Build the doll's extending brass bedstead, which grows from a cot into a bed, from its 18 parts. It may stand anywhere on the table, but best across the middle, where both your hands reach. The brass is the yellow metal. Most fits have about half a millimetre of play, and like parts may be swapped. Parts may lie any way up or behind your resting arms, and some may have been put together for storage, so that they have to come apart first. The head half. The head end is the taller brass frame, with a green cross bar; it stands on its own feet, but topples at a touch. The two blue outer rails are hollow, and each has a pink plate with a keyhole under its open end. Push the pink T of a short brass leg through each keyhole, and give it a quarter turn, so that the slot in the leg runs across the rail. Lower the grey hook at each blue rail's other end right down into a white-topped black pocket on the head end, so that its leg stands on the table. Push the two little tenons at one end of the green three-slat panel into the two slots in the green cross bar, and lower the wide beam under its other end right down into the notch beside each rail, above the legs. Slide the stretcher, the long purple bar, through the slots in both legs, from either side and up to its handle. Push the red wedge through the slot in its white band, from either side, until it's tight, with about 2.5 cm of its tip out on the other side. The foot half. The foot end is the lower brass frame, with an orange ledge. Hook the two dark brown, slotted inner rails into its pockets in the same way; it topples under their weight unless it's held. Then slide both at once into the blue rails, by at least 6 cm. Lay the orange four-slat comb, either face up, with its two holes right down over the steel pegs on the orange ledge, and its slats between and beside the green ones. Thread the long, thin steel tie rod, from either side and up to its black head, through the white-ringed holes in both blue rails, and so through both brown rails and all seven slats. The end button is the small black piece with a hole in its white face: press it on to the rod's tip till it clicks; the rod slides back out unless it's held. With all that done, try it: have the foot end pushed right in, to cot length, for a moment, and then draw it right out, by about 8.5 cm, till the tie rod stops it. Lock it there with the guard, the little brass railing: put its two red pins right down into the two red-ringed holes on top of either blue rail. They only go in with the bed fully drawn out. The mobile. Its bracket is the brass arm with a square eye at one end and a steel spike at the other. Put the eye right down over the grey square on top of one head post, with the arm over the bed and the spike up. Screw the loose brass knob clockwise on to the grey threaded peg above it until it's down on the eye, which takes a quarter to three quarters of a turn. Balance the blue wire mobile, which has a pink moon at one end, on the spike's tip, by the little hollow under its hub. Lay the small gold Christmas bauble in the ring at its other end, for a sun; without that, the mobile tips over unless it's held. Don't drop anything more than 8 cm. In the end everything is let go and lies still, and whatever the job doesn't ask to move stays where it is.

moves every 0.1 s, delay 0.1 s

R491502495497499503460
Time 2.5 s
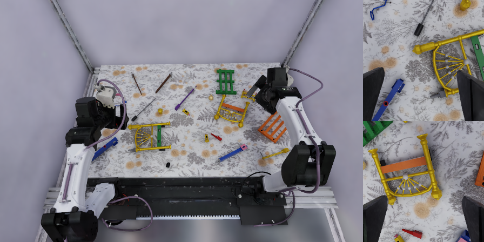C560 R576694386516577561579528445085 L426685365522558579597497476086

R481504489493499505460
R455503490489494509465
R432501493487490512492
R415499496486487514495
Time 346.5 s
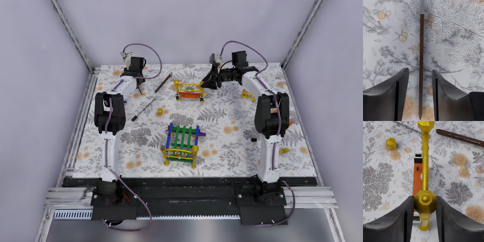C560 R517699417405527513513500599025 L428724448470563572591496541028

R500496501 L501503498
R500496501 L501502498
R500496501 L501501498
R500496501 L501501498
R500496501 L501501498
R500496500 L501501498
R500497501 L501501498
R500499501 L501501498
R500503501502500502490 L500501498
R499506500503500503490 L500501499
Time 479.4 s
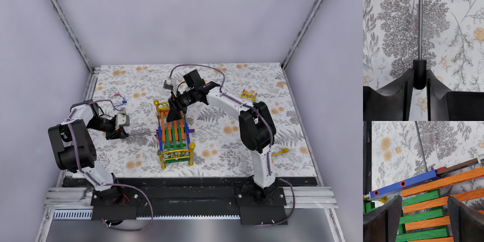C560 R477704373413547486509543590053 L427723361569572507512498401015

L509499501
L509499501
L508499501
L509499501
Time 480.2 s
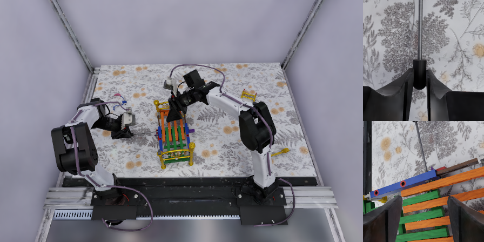C560 R477704373413547486509543590053 L432723362569572507512498401015

hold
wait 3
L502499501
L503499501
L508499501
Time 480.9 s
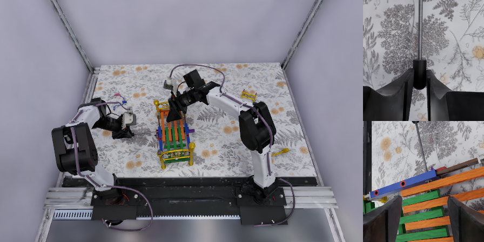C560 R477704373413547486509543590053 L433723362569572507513497401015

L513499502
L516499503
L517499503
L512499502
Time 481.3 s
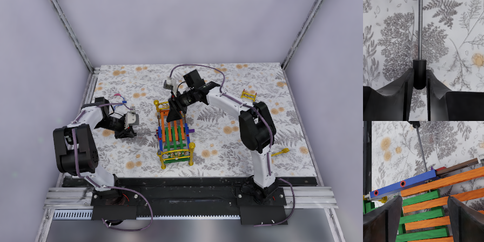C560 R477704373413547486509543590053 L437723362569572507512498401015

L510499502
L509499502
L510499502
L509499502
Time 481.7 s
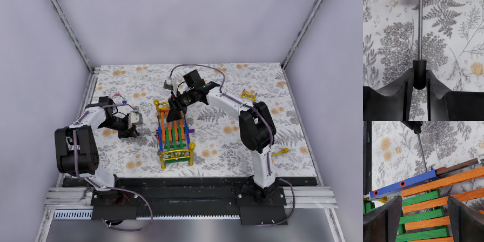C560 R477704373413547486509543590053 L440723363569572507512498401015

L508499502
L509499502
L507499502
L505499502
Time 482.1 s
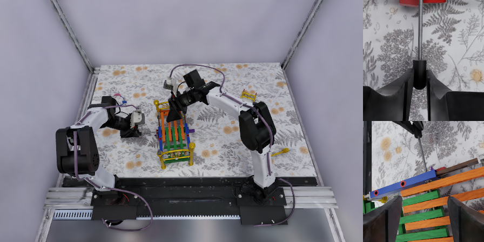C560 R477704373413547486509543590053 L442723363569572507512498401015

L502499502
L501499502
L501499501
L501499502
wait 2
L502499501
L504499501
L508499502
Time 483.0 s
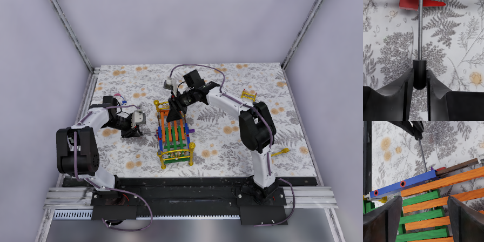C560 R477704373413547486509543590053 L443723363569572507513497401015

L512499502
L513499502
L512499502
L510499503
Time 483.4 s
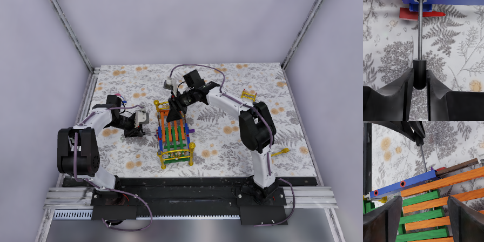C560 R477704373413547486509543590053 L447723363569572507512497401015

L506499502
L506500502
L506500502
L508499502
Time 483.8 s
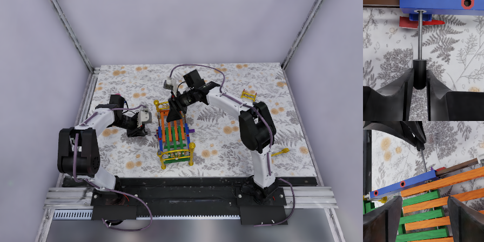C560 R477704373413547486509543590053 L449723364569572506513497401015

L506499502
L504499502
L502500502
hold
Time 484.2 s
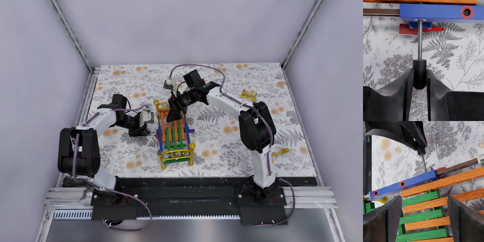C560 R477704373413547486509543590053 L451723364569572506513497401015

hold
hold
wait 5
L500500501
L501499501
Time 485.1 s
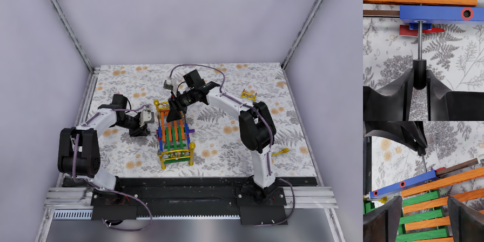C560 R477704373413547486509543590053 L451723364569572507513497401015

L504499502
L507499502
L509499502501500501490
L509499502
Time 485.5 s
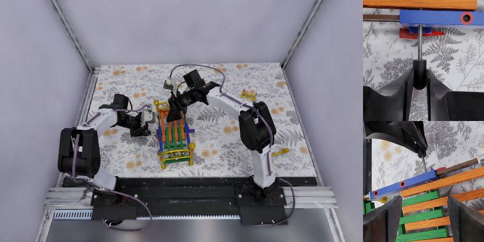C560 R477704373413547486509543590053 L453723364569572507512497401015

L507500502
L506500502
L506500501
L504499501
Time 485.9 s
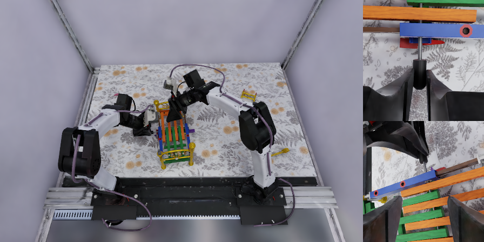C560 R477704373413547486509543590053 L456723364569572507512498401015

L502499501
L500500501
hold
hold
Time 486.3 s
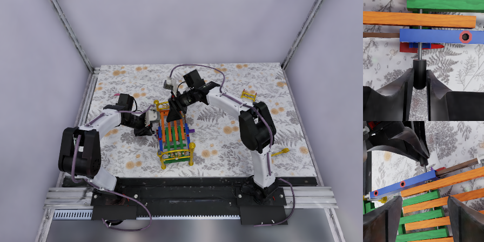C560 R477704373413547486509543590053 L457723365569572507513497401015

hold
hold
R504496503499504499487
R508491506498507498487
R521482511493517493490
